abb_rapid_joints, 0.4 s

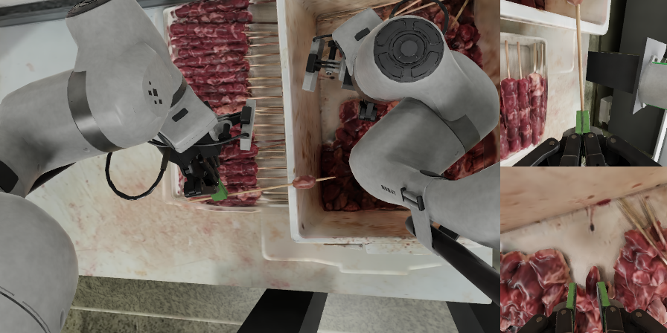R joints 2 54 21 -108 -28 159 -35, 547 18 47, 0 13 -99, 98 -20 -2, 28. L joints -13 29 16 -119 -12 101 94, 373 254 211, -70 -13 -70, -69 -12 71, 3. Camera 462 9 859, -7 28 -96, -3 -96 -28
T_ROB_R: MoveAbsJ [1.7,53.6,21.4,-107.6,-28.5,158.9,-35.3], vmax, fine, tool0;
T_ROB_R: g_MoveTo 27.6;
T_ROB_L: MoveAbsJ [-13.1,28.7,16.0,-118.9,-12.4,100.9,93.7], vmax, fine, tool0;
T_ROB_L: g_MoveTo 2.6;

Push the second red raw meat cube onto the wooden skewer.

T_ROB_R: MoveAbsJ [3.1,57.3,20.1,-104.3,-29.7,160.8,-36.2], vmax, fine, tool0;
T_ROB_R: g_MoveTo 28.1;
T_ROB_L: g_MoveTo 0.2;
